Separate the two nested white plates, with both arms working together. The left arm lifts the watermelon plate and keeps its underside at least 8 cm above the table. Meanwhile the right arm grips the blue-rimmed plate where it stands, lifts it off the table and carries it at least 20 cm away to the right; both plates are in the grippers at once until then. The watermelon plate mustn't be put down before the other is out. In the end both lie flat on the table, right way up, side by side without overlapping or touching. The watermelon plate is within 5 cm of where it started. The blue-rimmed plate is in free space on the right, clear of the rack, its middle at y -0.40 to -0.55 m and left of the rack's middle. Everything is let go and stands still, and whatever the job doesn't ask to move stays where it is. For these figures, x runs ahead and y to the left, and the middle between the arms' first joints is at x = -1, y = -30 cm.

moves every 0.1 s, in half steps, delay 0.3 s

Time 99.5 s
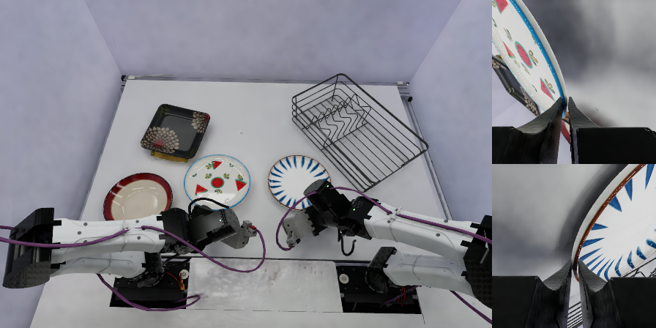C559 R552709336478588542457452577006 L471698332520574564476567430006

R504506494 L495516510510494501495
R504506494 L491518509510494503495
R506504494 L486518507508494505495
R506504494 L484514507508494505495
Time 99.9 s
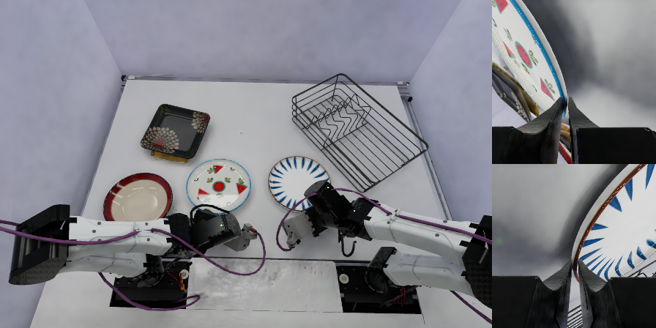C559 R552709336477588542458452577006 L472704332521573565479568430006

R506504494 L484512507508494505495
R506504494 L486512507508494505495
R506504496 L484516507508494507495
R506504494 L482514505506494508495
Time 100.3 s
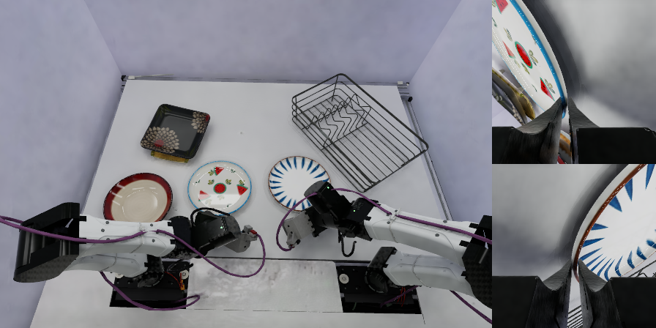C559 R552709336477588542458452577006 L472708332522573565479569430006

R506504496 L480512501505496510495
R506504496 L480510499503496510495
R504504496 L480508497503496510495
R504504496 L478508497503496510495
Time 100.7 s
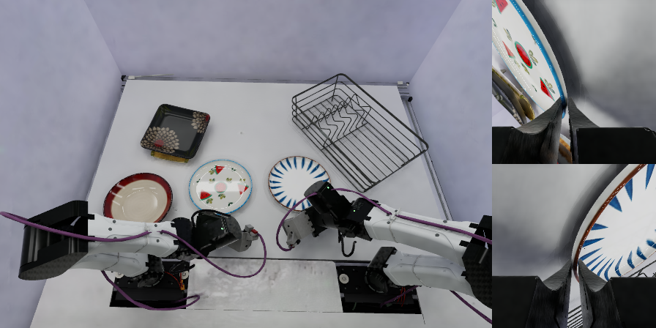C559 R552709336477588542458452577006 L473709333522570567481571432006

R504504496 L478508497503496510495
R504504496 L478508497501496510495
R504504496 L482506499501498510495
R504504496 L484504499500498508495
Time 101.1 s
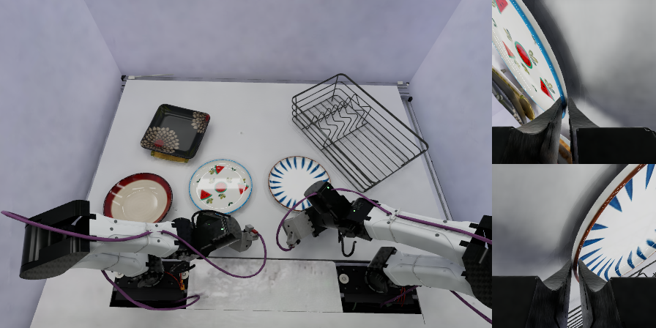C559 R552709336477588542458452577006 L473709333522570568481571433006

R504504496 L486504499500498506495
R504504496 L488504499
R504504496 L494502498
R504504496 L496502498
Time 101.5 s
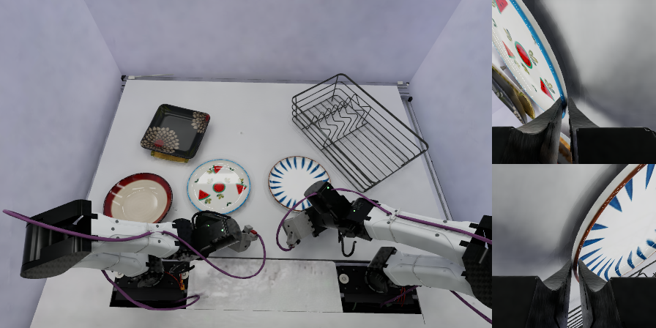C559 R552709336477588542458452577006 L472710333520570569481572433006

L498502498
hold
hold
hold
